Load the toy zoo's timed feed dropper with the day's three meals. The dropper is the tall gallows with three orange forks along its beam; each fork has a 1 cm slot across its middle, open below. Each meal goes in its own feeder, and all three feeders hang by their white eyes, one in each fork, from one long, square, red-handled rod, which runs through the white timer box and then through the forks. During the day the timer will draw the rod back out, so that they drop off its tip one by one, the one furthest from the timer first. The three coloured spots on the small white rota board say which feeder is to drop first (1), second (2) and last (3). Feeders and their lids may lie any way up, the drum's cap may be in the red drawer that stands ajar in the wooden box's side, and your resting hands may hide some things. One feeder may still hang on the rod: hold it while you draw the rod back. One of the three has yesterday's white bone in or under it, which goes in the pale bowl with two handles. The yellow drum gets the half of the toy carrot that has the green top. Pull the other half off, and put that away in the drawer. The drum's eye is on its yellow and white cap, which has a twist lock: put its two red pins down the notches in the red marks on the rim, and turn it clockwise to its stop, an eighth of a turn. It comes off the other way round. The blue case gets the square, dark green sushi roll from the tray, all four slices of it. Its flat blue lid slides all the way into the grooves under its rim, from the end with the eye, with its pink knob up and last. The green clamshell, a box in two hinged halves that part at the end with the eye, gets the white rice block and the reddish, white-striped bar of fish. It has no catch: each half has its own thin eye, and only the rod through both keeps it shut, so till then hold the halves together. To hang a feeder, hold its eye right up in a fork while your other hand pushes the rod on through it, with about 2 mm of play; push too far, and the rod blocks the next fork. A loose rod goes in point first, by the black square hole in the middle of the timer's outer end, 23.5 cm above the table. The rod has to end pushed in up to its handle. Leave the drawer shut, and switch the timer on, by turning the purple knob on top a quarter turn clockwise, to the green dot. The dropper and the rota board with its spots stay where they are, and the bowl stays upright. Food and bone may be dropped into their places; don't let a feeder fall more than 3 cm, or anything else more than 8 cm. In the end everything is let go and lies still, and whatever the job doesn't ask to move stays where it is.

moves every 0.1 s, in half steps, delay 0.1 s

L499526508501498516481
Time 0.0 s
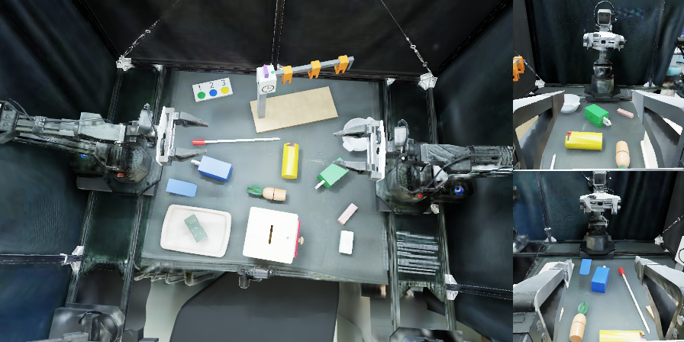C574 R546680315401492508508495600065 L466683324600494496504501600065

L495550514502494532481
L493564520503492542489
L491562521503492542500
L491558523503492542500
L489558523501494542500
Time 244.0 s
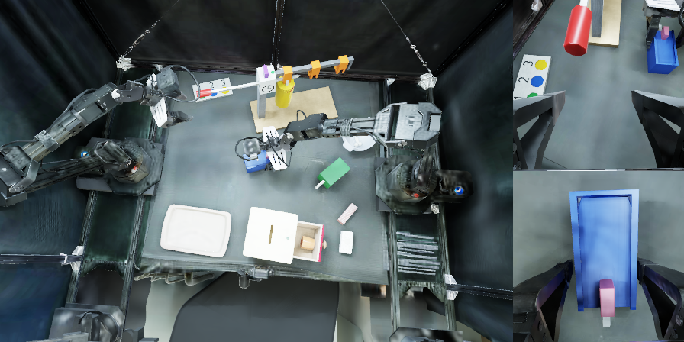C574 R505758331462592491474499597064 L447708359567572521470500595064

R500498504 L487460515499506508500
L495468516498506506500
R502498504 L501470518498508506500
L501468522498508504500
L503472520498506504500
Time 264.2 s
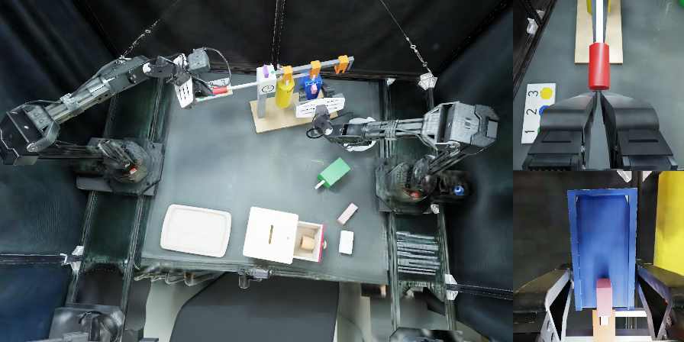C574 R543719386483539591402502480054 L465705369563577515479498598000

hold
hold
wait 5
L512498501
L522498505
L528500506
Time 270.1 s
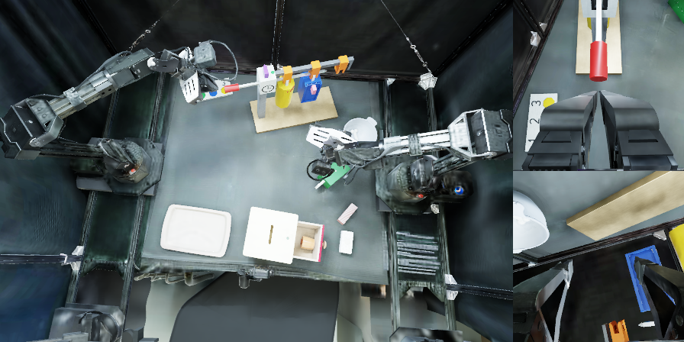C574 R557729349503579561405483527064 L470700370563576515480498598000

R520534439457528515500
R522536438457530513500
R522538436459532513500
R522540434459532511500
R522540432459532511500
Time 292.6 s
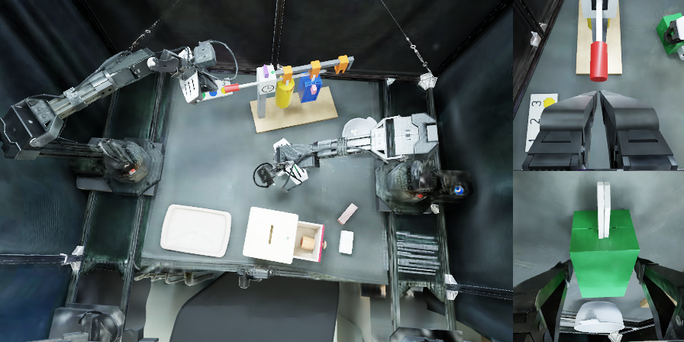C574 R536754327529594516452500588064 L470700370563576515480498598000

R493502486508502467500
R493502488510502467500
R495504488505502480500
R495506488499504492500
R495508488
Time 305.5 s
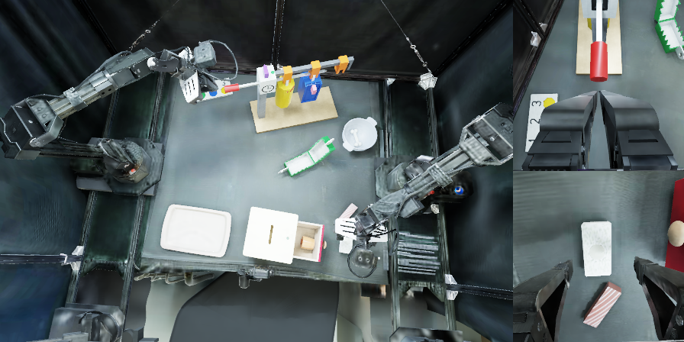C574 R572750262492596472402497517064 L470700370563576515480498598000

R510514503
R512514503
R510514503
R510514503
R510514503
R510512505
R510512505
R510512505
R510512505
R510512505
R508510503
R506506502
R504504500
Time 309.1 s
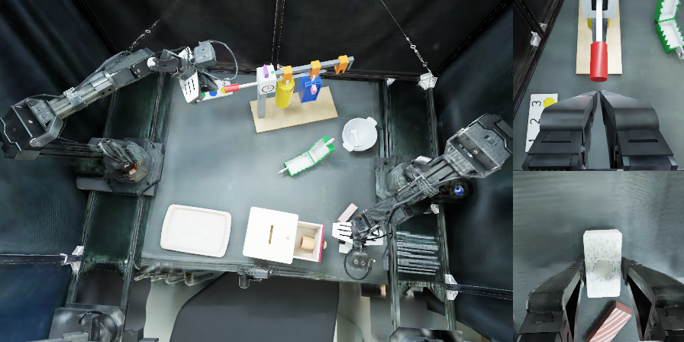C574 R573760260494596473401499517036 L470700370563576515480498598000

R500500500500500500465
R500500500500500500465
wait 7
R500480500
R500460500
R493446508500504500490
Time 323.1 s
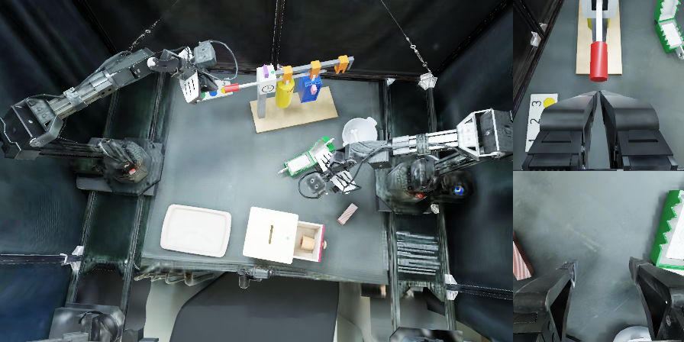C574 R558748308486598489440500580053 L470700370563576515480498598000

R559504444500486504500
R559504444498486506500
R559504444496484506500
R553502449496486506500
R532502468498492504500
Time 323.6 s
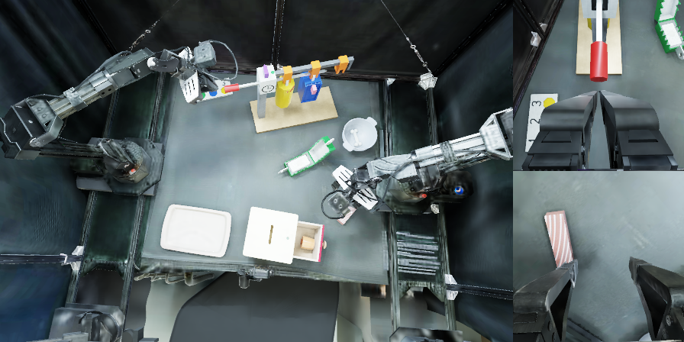C574 R570749295484598486431499573053 L470700370563576515480498598000

R526504474496494504500
R527504476496494504500
R528504474496494504500
R525504476496494502500
R515504485
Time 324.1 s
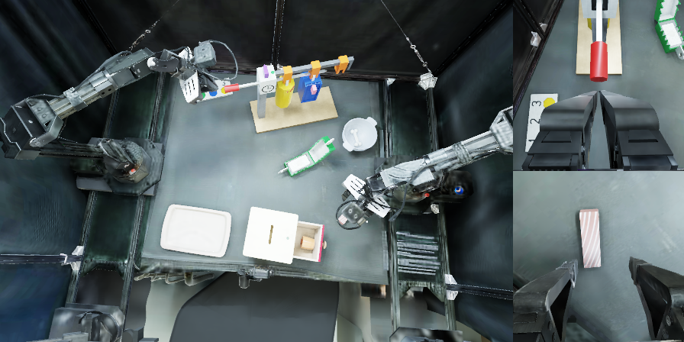C574 R577749288481597482427498568053 L470700370563576515480498598000

R507510492
R504516494
R500518494
R500520494
R500520496
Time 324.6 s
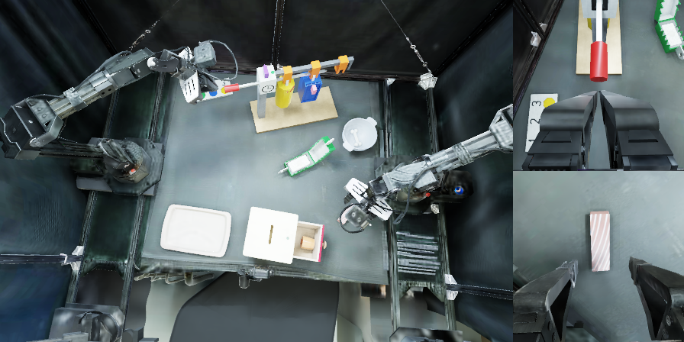C574 R578751286480596481426498567053 L470700370563576515480498598000

R500518496
R502512498
R500508498
R500506500
R502504500
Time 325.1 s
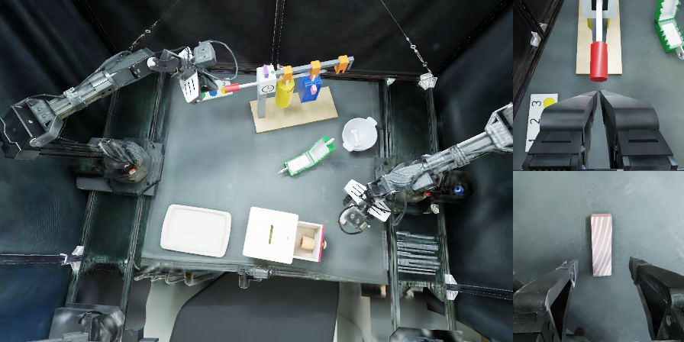C574 R578753286480596481426498567053 L470700370563576515480498598000

R502504500
hold
R502504502
R502504502
R502504502
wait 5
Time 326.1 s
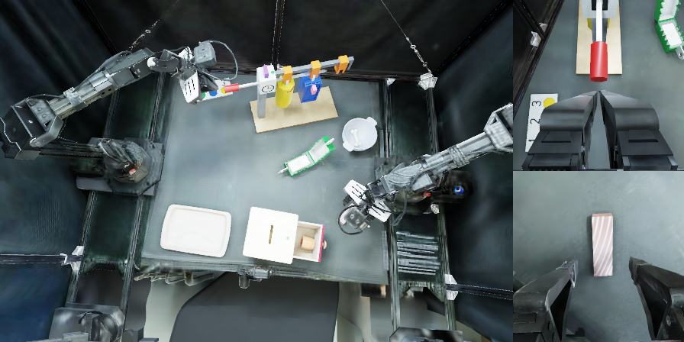C574 R579754286481596481426498567053 L470700370563576515480498598000

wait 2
R498512498
R496522496
R494526494
R496524494
R498520496
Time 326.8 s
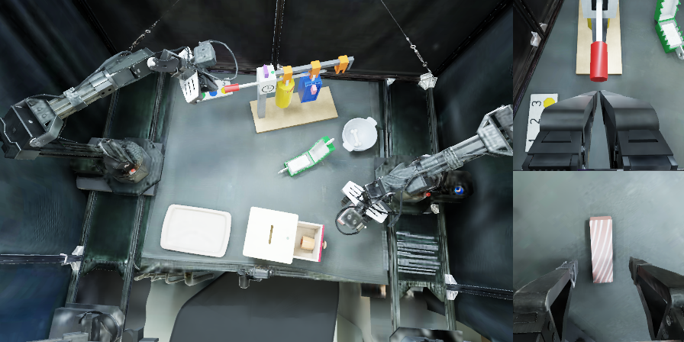C574 R578757285481596482427499568053 L470700370563576515480498598000

R500512496
R500512496
R500514496
R500516494
R500514494
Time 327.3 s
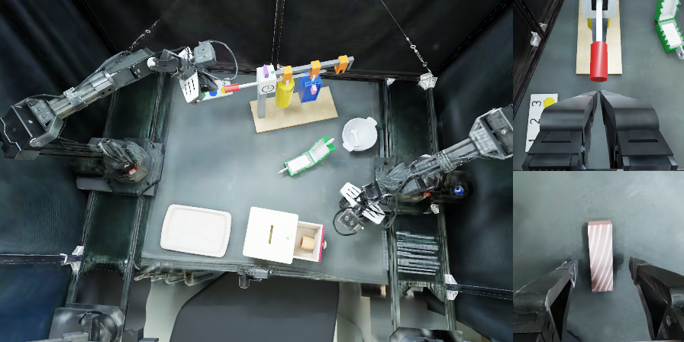C574 R577761285481596482427499569053 L470700370563576515480498598000

R502508496
R502504496
R502502498
hold
hold
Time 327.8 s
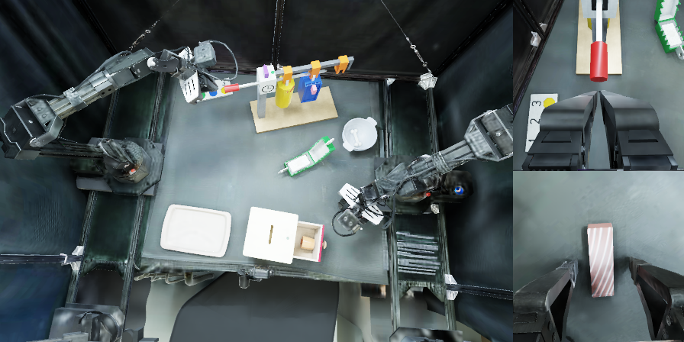C574 R577762285481596482427499569053 L470700370563576515480498598000

hold
hold
hold
hold
R502500498498498500460
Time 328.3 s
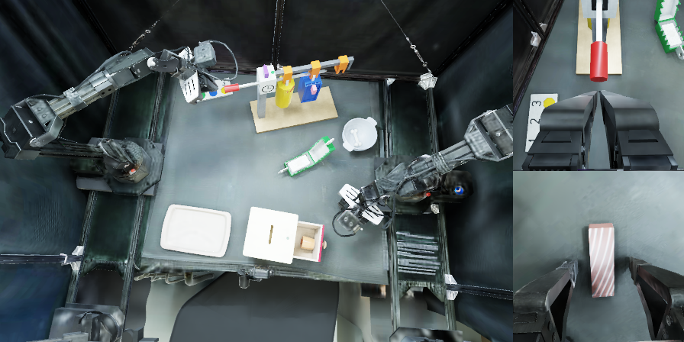C574 R577762284481596481427499568053 L470700370563576515480498598000

R502500498498498500460
R500500500500502500460
R498500502500502500477
R500500502500502500477
R500500502500502500477
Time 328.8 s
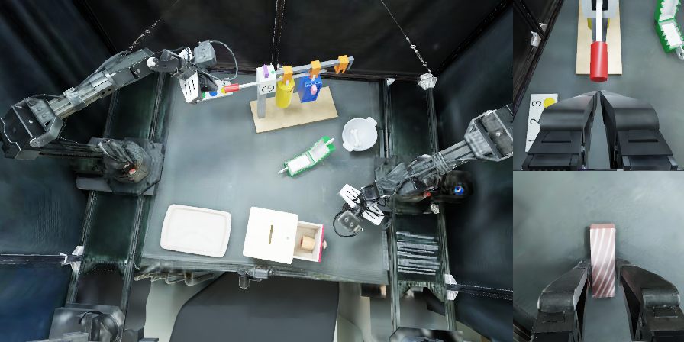C574 R577762284481596481426499567023 L470700370563576515480498598000

hold
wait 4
R500480502
R498460500
R490450507
R475446510502502504490
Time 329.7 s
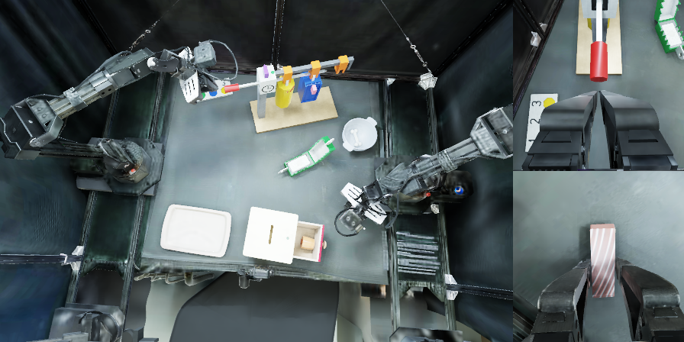C574 R578759285483597481426500567023 L470700370563576515480498598000

R458458527504508500490
R446470539506512498490
R441480546504512496490
R443484546504510494490
R447484543502510494490
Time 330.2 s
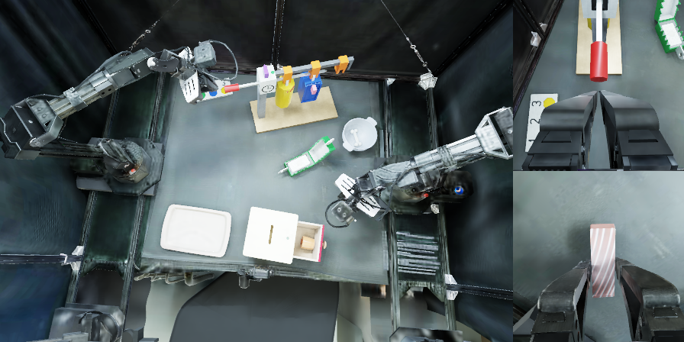C574 R571753292484598486430499572023 L470700370563576515480498598000

R449484541500510494490
R446482539498510494490
R446482539498512496490
R444480540498512498490
R443480542496510500490
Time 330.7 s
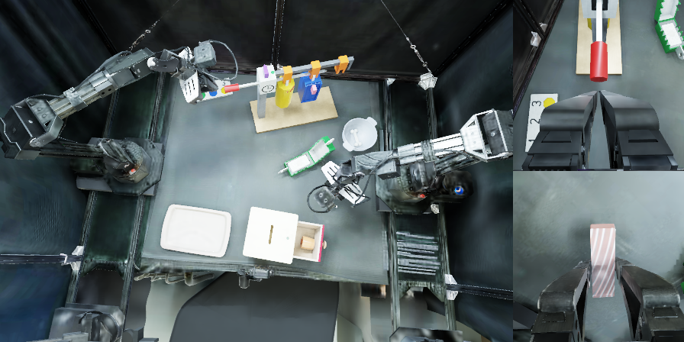C574 R562751301489599487436503577023 L470700370563576515480498598000

R441478544496510502490
R439476548496512502490
R433474554496514506490
R432472558497514508490
R449476543499510508490
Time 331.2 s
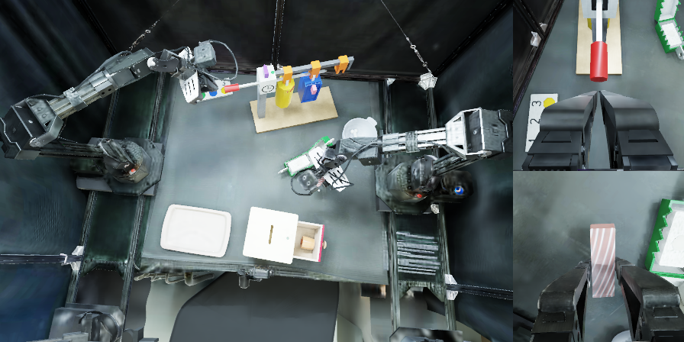C574 R551748311488598486444505582023 L470700370563576515480498598000

R451476545499508510490
R447476551501508512490
R447474553501510514490
R453480553501510514490
R459484545501510512490
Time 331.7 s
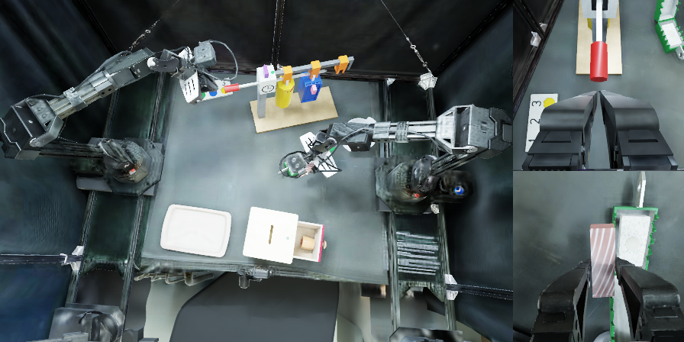C574 R543745321482598487450503586023 L470700370563576515480498598000

R465486540503508512490
R470486534503506510490
R475494522503502508490
R481500513500502506490
R486504507
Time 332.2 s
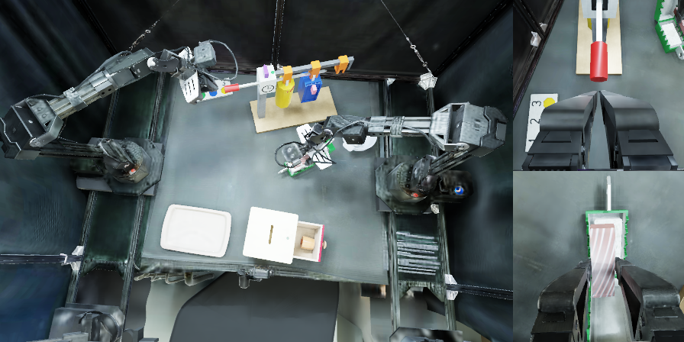C574 R539745327478597488453500589023 L470700370563576515480498598000

R486504507
R490506507
R494510504
R496506504
R494500504
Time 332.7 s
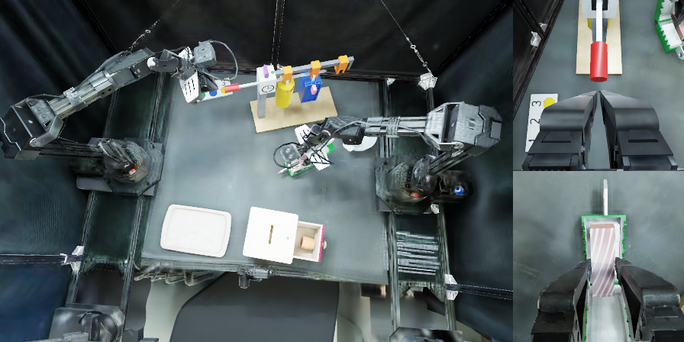C574 R537748327477597488454500589024 L470700370563576515480498598000

R496498504
R496496504
R496496504
R496494504
R496494504
R496494504
R496494504
R496494504
R496494504
R496494504
R496494504
R496494502
R496494502
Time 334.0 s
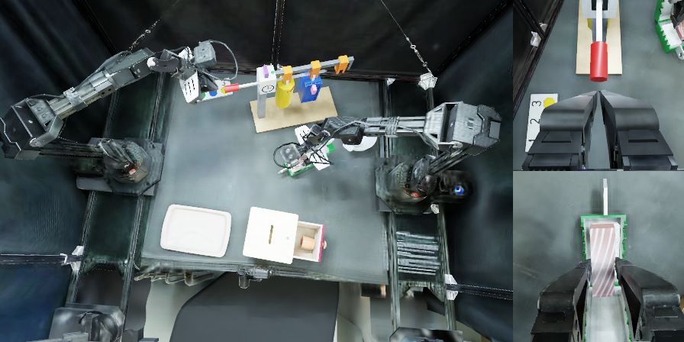C574 R537748328477597488454500589024 L470700370563576515480498598000

R496494502
R496494502
R494504502
R494510504
R494516502
R498514502
R500514500
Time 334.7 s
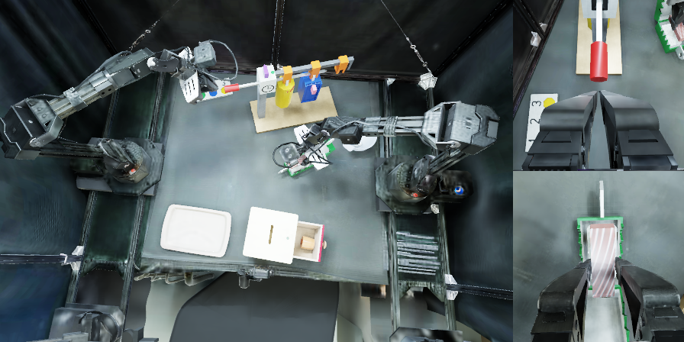C574 R536750328476596489454499589024 L470700370563576515480498598000

R502518500
R502522500
R504520500
R504514498
R504510498
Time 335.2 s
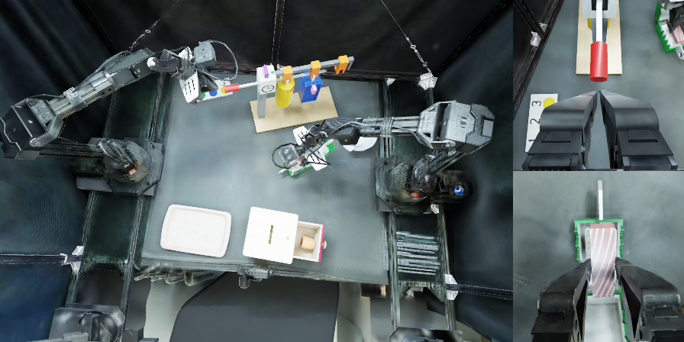C574 R536752328475596489454499589024 L470700370563576515480498598000

R504506498
R504506498
R504504498
R504504498
R504504498
R504504498
R504504498
R502504498
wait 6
R502500500500500500540
R500500500500500500540
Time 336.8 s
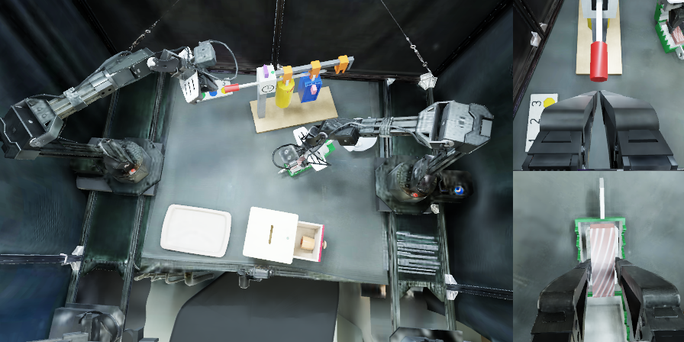C574 R537753328476596488454499589027 L470700370563576515480498598000

R500500500500498500534
R498498500500498500514
hold
hold
hold
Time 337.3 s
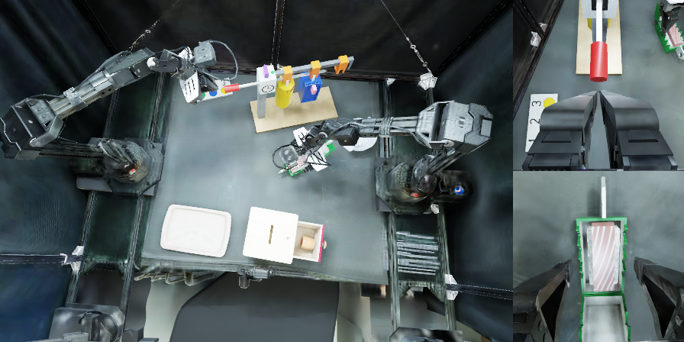C574 R537754328476596488453500588063 L470700370563576515480498598000

hold
R498478502
R498458502
R496442502
R496432504500502504500
R517420511489504509500
R541410517477506512500
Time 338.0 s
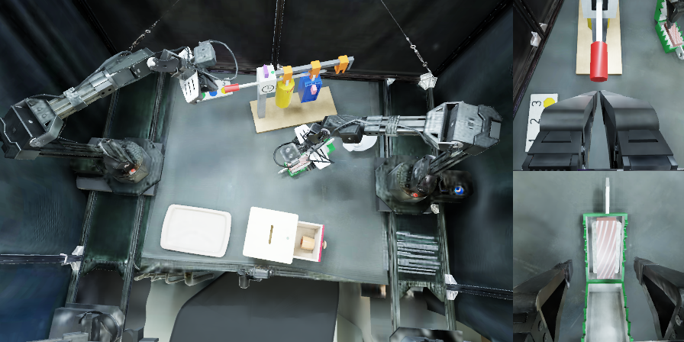C574 R538746327478597486452502588063 L470700370563576515480498598000

R560402534469508522500
R575404541466506528500
R573424543472504530500
R565444540480502529500
R554458533486500527500
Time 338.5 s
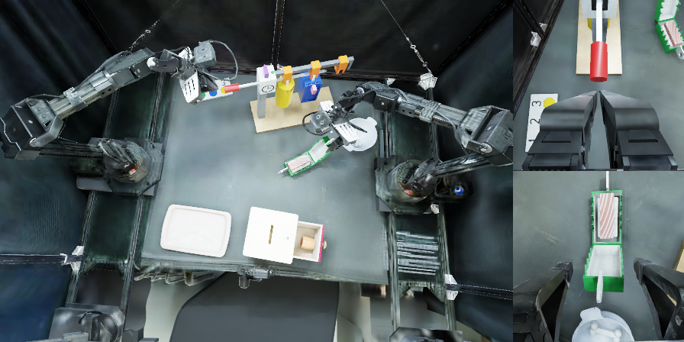C574 R552728337462587468452511587063 L470700370563576515480498598000

R554478535488500529500
R559494540488500533500
R552500537490502529500
R546520527488504531500
R543540519486502537500
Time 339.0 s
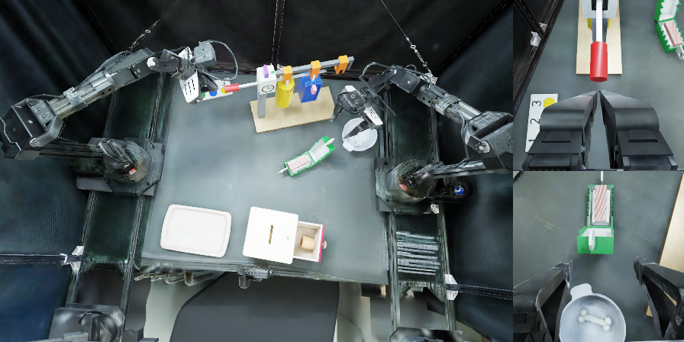C574 R564724346444574463448504585063 L470700370563576515480498598000

R532554506483506541500
R520558495481510541500
R499552482480512535500
R486542475482512527500
R482532475485512521500
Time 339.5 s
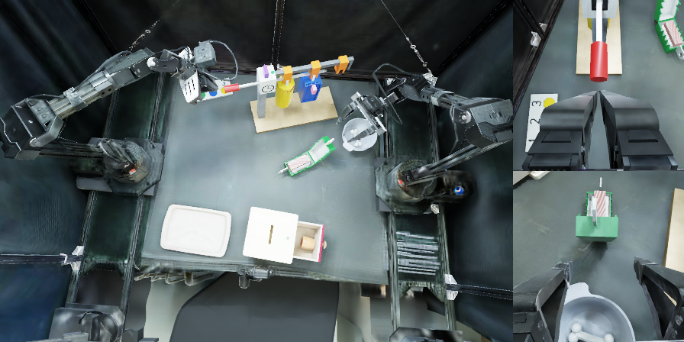C574 R569736346425552459450496587063 L470700370563576515480498598000

R485524479489510515500
R487518483491508509500
R487514485492504505500
R487512485494502502500
R485510481
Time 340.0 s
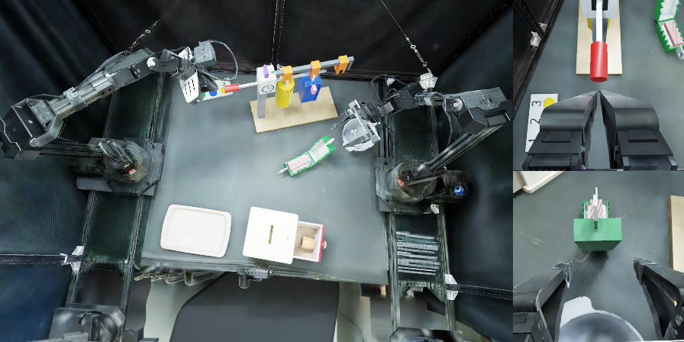C574 R566740344418543461456496589063 L470700370563576515480498598000

R485508481
R485508481
R489508483
R493506484
R497502486
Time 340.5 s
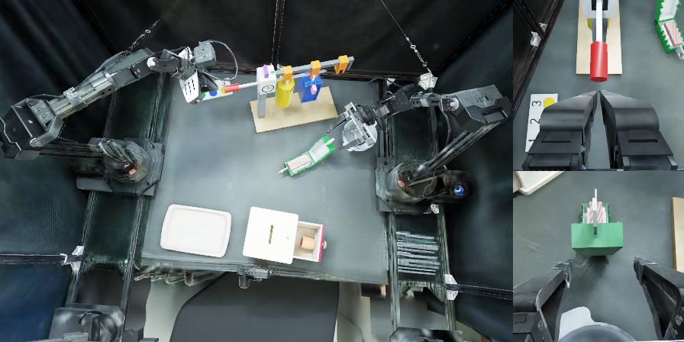C574 R563742343418542462456496590063 L470700370563576515480498598000

R499502486
R499502488
R499502488
R499502488
R499502488
R499502488
R499500488
R499500488
R499500490
R499500490
R499500490
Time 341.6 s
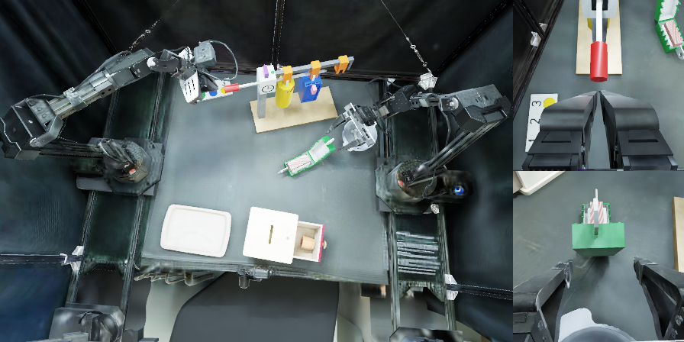C574 R563742342418542461456496590063 L470700370563576515480498598000

R500500494
R502500496
hold
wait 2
R492504495
R481510489
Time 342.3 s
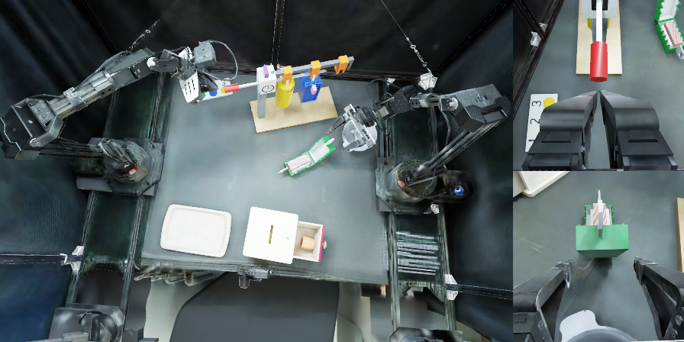C574 R563742341418542460455497589063 L470700370563576515480498598000

R483510491
R483510491
R486508493
R484510493
R490506495
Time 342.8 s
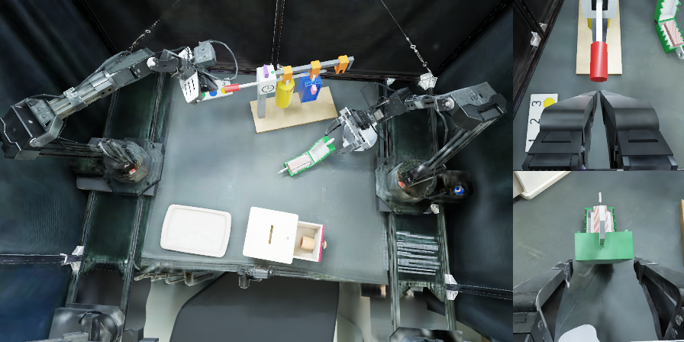C574 R559744339418541460455497589064 L470700370563576515480498598000

R490506497
R490508495
R488508493
R488508493
R492506495
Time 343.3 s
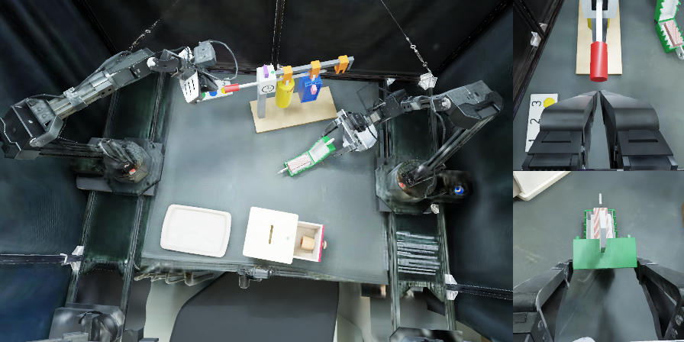C574 R557745338418541460455497589064 L470700370563576515480498598000

R496504498
hold
hold
R498500500500500500495
R498500500500500500495
R500500500500500500492
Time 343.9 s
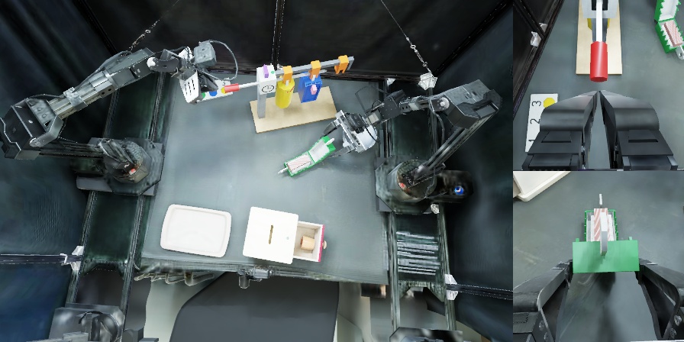C574 R556745337418541460455498589061 L470700370563576515480498598000

R500500500500498500492
R500500500500498500492
R500500502500500500492
R500500502500500500495
R500500502500500500495
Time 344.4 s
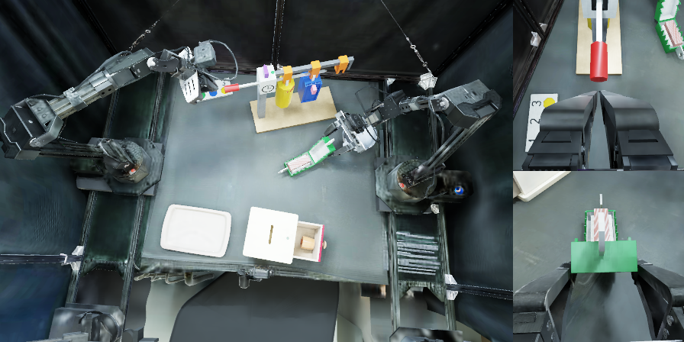C574 R556746337418541460455498589054 L470700370563576515480498598000

R494496498507500486506
R488490495514500471500
R483486491522498463500
R481486491526496460500
R482490493526496460500
